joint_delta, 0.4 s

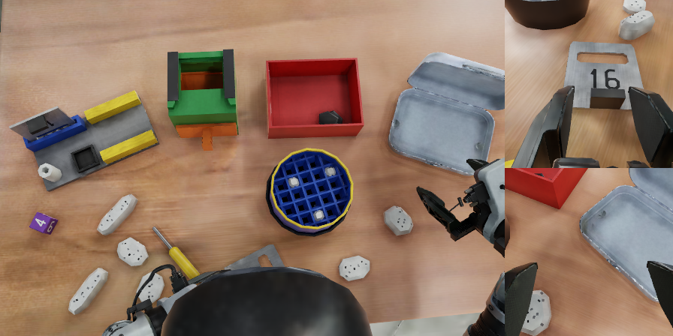R joints -7 -21 -42 -30 -15 51 82, 239 -270 92, 72 34 -60, 42 -91 -2, 82. L joints 26 60 -29 -30 -14 -11 -19, 99 47 23, 36 -83 -42, -91 -41 3, 42. Camera 113 16 689, 25 -1 -97, -4 -100 0

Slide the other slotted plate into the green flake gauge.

R500500500500500500500501 L476477479520514515495458
